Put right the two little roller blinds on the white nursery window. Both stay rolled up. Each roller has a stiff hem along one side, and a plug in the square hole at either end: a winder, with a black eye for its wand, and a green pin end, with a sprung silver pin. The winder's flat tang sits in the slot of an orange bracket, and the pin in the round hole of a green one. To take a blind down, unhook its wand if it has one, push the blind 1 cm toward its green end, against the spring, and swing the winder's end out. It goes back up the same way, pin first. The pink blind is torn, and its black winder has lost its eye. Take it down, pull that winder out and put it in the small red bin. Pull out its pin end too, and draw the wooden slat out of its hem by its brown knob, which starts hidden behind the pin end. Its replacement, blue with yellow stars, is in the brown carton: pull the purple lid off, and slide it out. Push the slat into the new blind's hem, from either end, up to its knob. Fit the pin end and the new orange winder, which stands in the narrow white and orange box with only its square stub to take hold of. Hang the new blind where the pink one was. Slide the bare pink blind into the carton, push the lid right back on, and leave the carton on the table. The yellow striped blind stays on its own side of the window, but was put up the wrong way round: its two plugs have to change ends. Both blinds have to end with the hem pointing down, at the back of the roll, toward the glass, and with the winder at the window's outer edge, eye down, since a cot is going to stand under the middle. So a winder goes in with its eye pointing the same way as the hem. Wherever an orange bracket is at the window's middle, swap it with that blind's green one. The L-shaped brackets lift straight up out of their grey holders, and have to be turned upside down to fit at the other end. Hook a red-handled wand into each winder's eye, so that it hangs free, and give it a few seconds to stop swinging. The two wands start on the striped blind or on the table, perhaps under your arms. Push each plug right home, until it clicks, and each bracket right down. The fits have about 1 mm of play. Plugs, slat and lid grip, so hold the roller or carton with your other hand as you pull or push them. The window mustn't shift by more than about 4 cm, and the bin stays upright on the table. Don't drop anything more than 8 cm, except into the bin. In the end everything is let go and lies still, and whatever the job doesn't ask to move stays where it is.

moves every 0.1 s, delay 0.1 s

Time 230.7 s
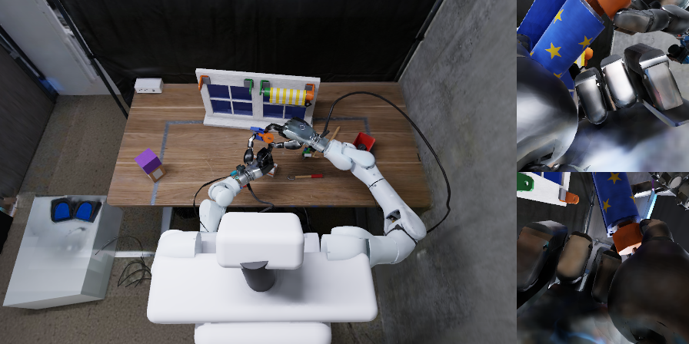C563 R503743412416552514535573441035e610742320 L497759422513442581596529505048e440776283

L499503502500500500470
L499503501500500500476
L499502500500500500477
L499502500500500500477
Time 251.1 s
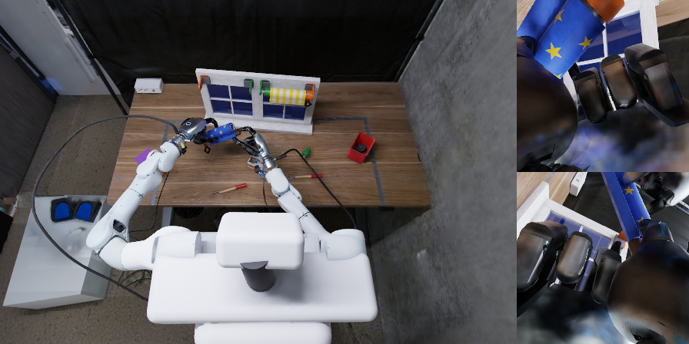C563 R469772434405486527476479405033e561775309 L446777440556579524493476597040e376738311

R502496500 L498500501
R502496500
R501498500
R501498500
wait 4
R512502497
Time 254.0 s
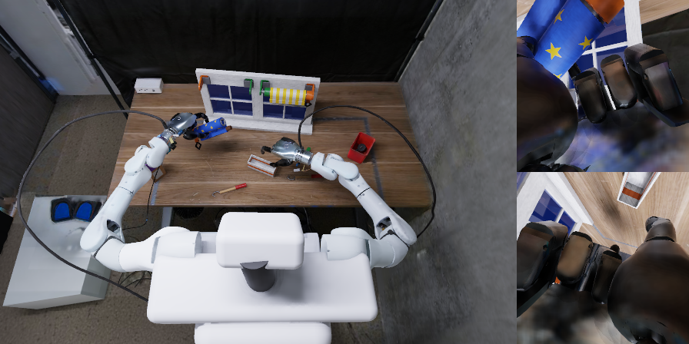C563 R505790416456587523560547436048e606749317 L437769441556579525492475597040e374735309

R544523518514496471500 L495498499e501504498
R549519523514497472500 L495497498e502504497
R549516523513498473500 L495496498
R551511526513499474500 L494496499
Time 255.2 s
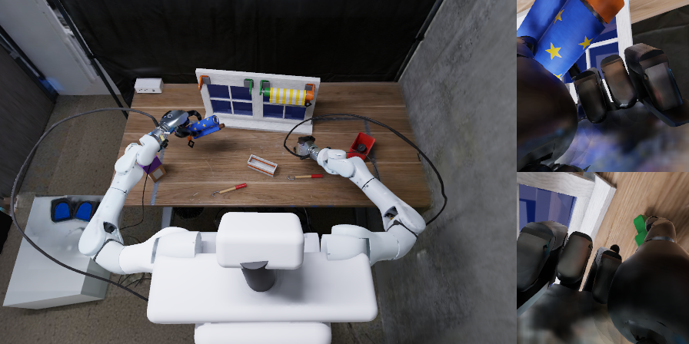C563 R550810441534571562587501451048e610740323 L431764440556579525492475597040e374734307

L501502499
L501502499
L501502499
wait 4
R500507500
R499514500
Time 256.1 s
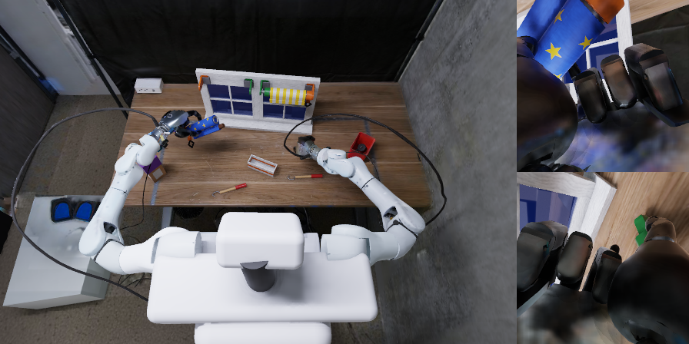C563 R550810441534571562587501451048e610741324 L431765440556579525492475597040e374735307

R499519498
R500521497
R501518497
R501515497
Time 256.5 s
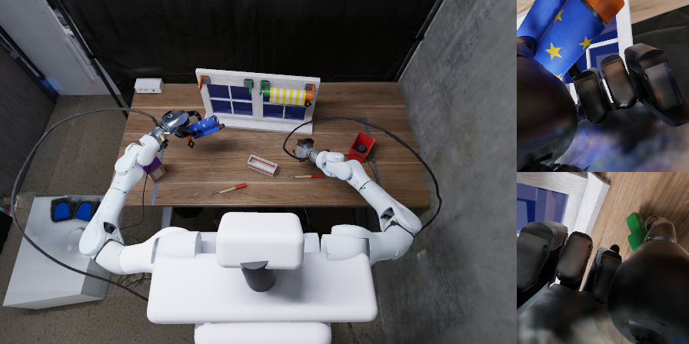C563 R549816441534570562587502451048e608743324 L431765440556579524492475597040e374735307

R500511498
R500508499
R499506498499501499486
R498505497499501499486
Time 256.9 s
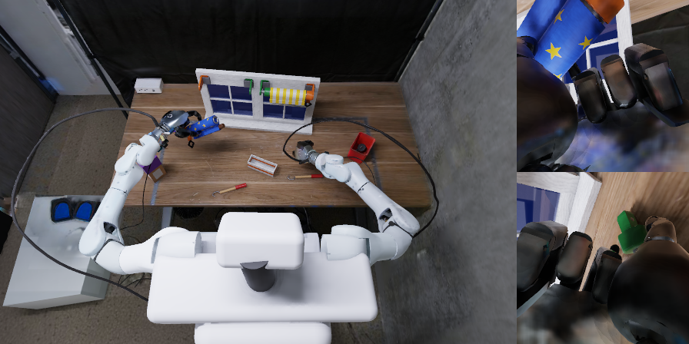C563 R549820441534571562587501450046e607745323 L431765440556579524492475597040e374735307

R498503497500500500470
R499502498500499500476
R499501498500499500480
R500501498500500500480
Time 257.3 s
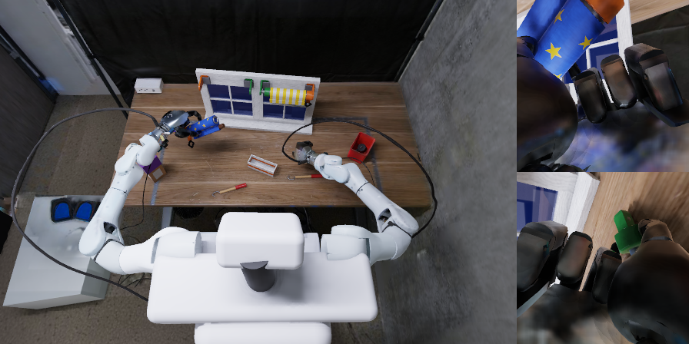C563 R549821441535570562587501450034e607745323 L431765440556579524492475597040e374735307

R501501498499500500480
R501501498
R501501499
hold
hold
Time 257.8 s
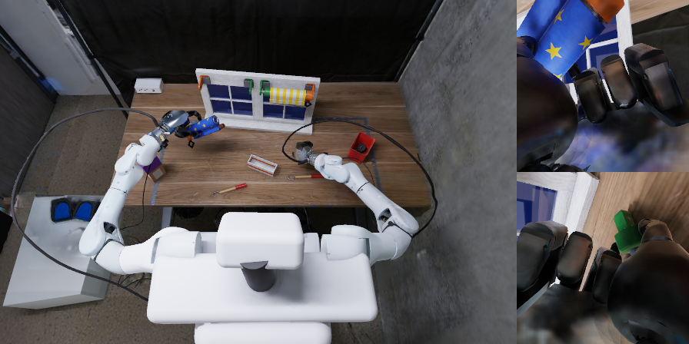C563 R549821441534571562587501450034e607745323 L431765440556579524492475597040e374735307

R500488499
R500476499
R499465503
R499462505
R490465494498500507490 L506503501502499501490
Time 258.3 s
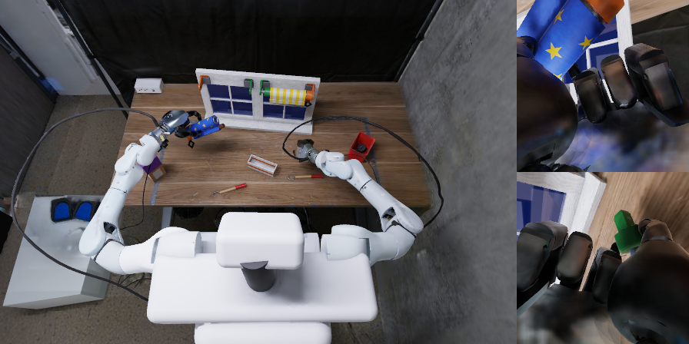C563 R549813439535572560587500450034e610741323 L431765440556579524492475597040e374735307

R482467484494499514490 L512507501503498503490
R467473477492498520490 L514508500503498502490
R455479475491498523490 L512507501503498501490
R448480474490499524490 L509507502503498501490
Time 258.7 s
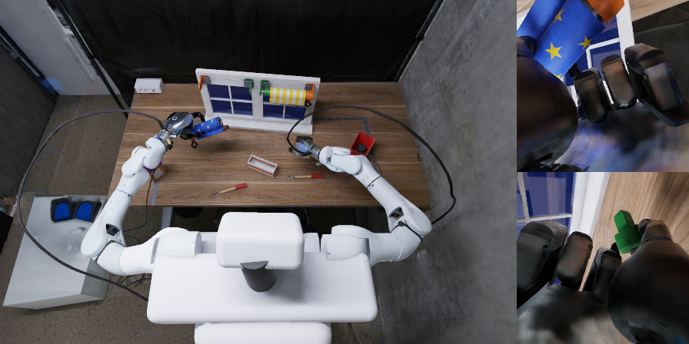C563 R539802432516583553586514451034e613738321 L434768441552580529491471595040e375737306

R449478476491500524490 L509507501503498501490
R450472478491500525490 L509507501503498501490
R452470478491500526490 L509507501503498501490
R455464481490501527490 L508507501503498501490
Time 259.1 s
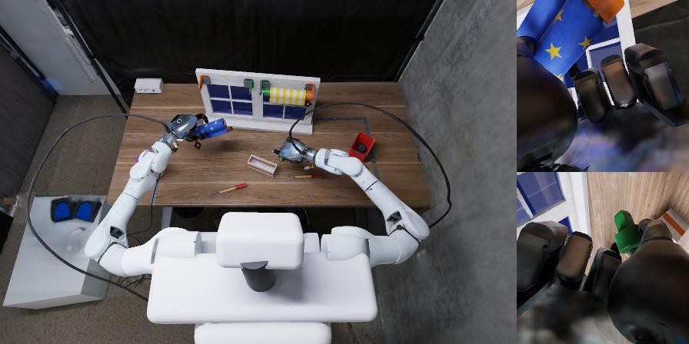C563 R518793421484590540577536448034e611741319 L438771441550580534489467594040e376740305

R457462481489502528490 L509507501503499501490
R462458485489503529490 L509506500504499501490
R466456487487504530490 L510505501504498501490
R475454492486505530490 L510505501504498500490
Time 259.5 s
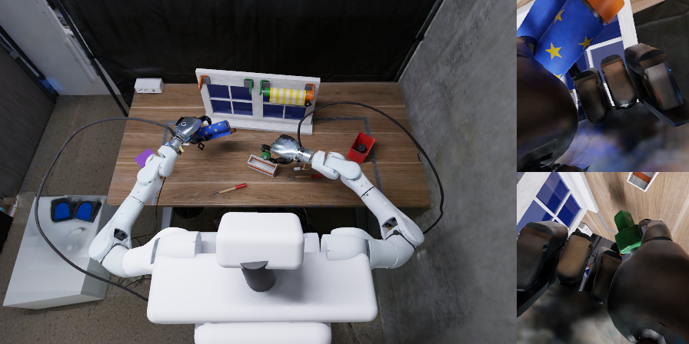C563 R502779414453584528560553440034e609746316 L440773442548579538488463592040e378742305

R480454495487505529490 L511504500504499500490
R489456500486506529490 L511504500504499501490
R494458502485507529490 L511503500504498501490
R502463508484508528490 L512502500505498500490
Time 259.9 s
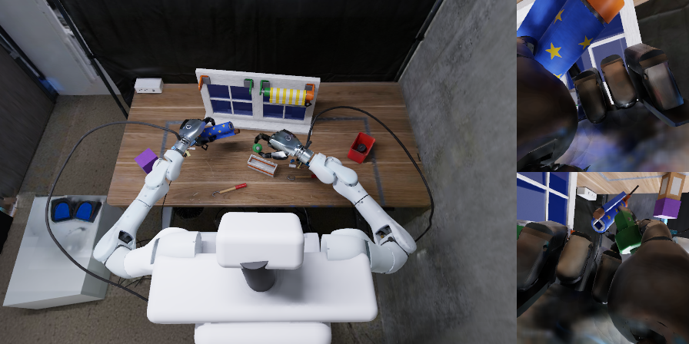C563 R493758411420557517526559423034e604753310 L445776442545577545486457589040e380746304

R506467509484507528490 L512500499505499500490
R513473514484508527490 L512501499505499501490
R517479516483509527490 L512500499505499501490
R522487518482509526490 L513499499505499500490
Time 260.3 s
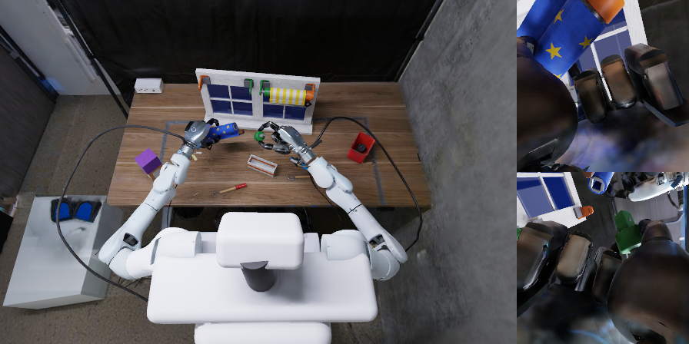C563 R496745415404525516496543410034e599760304 L449776442543574551485450585040e383750303

R524493518482509526490 L513497499506498500490
R525502520481509525490 L514496499507498500490
R525510520480509525490 L515497498507499500490
R521520519479509524490 L517498497507499500490
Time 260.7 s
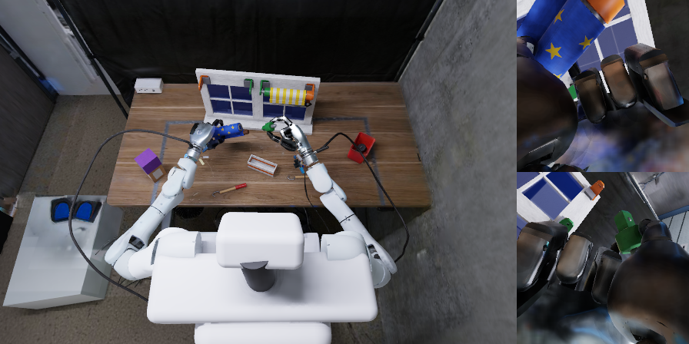C563 R506743422404493526473512404034e591766297 L454775441541570558483443580040e386754302

R518528518478509524490 L518497497508498501490
R499536514478508522490 L524497494510498501490
R481540511479506519490 L530499491511499500490
R466530505487502511490 L524502492508500499490
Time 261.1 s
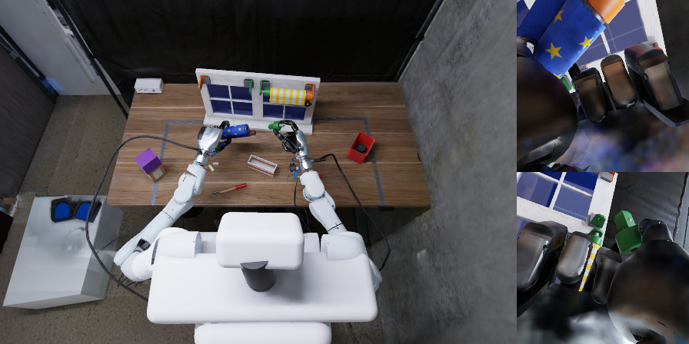C563 R510754430414472543464473411034e580772291 L462774439539562568483432571040e391759301

R464518503495500504490 L513503496504500500490
R478506503 L503500500
R492501501 L501498501
L499498501
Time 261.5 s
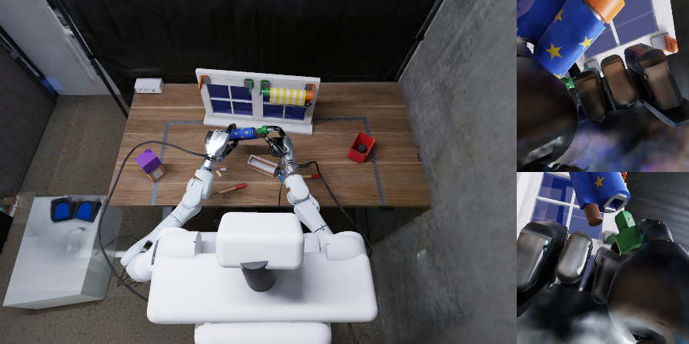C563 R499761431416470546466463414034e571775292 L468775437539558571483429568040e395762300

L499498501
L499498501
L499498501
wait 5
R498502501
R495504501501500501490
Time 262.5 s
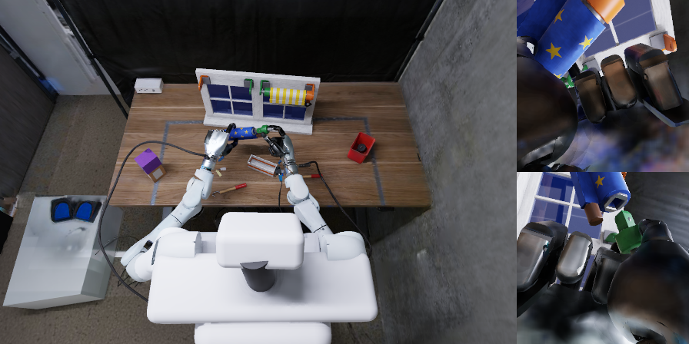C563 R499761431416470546465463414034e571775292 L468775437539558572482428567040e395762301

R493505500
R492506500500500502490
R495503500
R496502500
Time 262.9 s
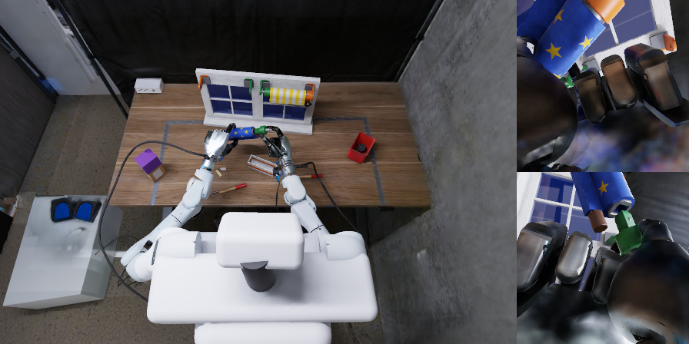C563 R497763431417468546466463413034e568776293 L467775437539558572482428567040e395762301

R497501501
R496501501
R495502501
R495502500
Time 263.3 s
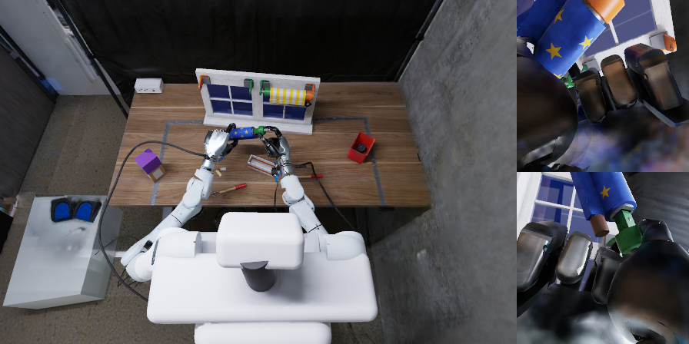C563 R496763432417468546466463413034e567776294 L467775437539558572482428567040e395762301

R495502500
R497501500
hold
hold
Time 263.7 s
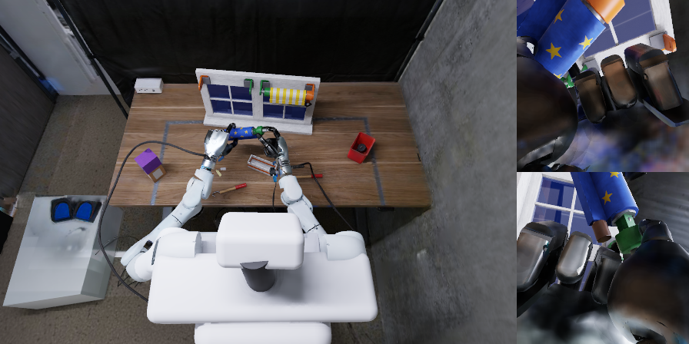C563 R494764432417468546466463413034e566776294 L467775438539558572482428567040e395762301

hold
R497501501
R494503501
R492504501
R491504502
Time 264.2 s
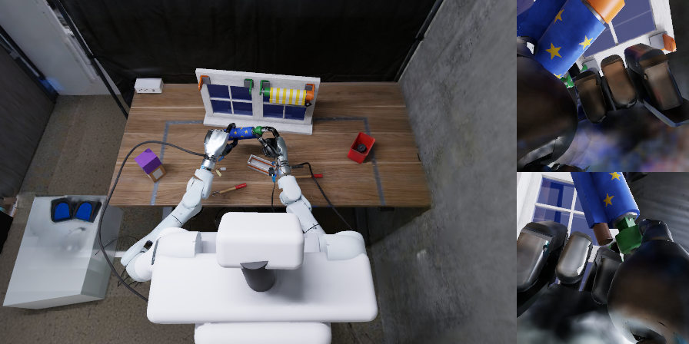C563 R493764432417468546466464413034e565776295 L467775438539558572482428567040e395762301

R491504502
R492504501
R492504501
R492504502
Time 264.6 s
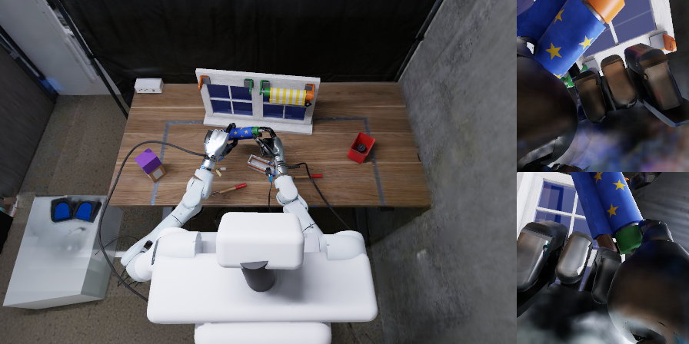C563 R490766433418467546466464413034e563776296 L467775438539558572482428567040e395762301

R494504501
R496503500 L503500498
R497503499499500499514 L504500498
R497503499499500499505 L504500498
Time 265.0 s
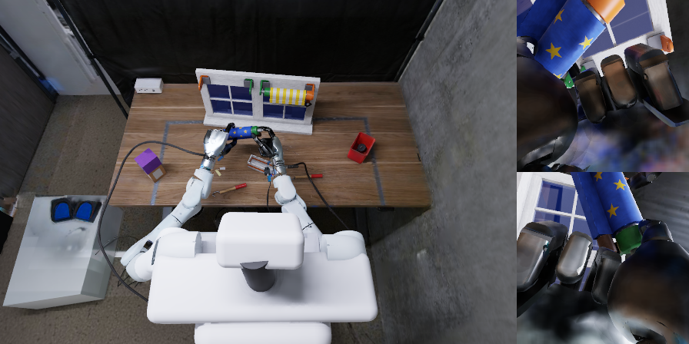C563 R489766433418467546466464413034e562776297 L466775438538558572482428567040e395762301

R497503499 L504500498
R498502499
R498502499
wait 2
R498502498500500500518
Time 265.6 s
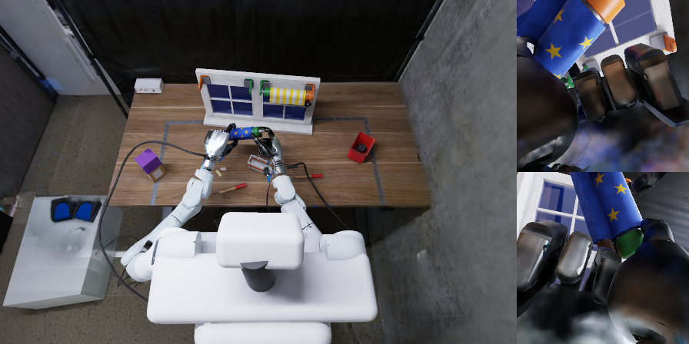C563 R488766433418468547465464414037e562777297 L467775437539558572482428567040e395762301

R497504498500500500518
R499503499500500500509
R502500500 L498501501
R503498500 L498501501
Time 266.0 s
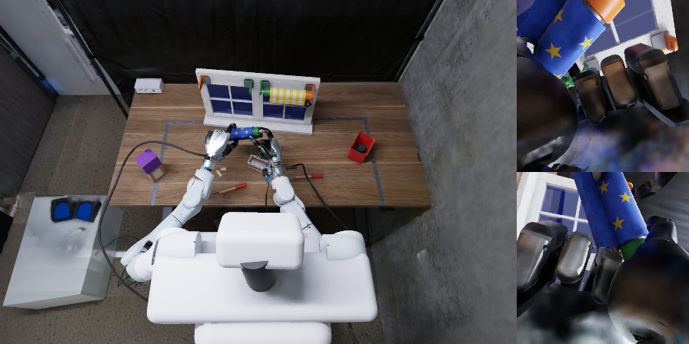C563 R487768433417468547466463414051e561777297 L468775437539558572483428567040e395762301

R503498501 L498501501
R503498501
R503498501
R502498501
R502499501
hold
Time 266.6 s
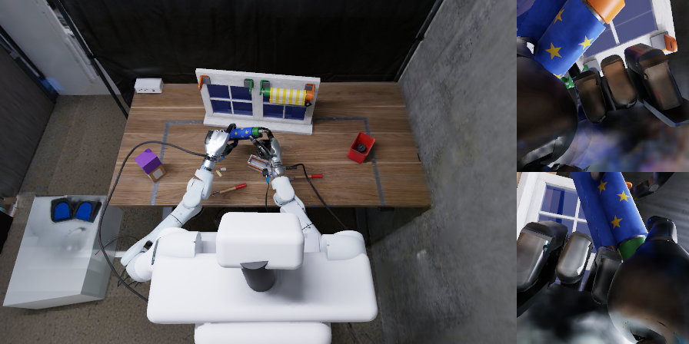C563 R487768432417468546466463414051e561777296 L468775437539558572483428567040e395762301

hold
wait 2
R510504495
R520508489
R526511486 L500499500
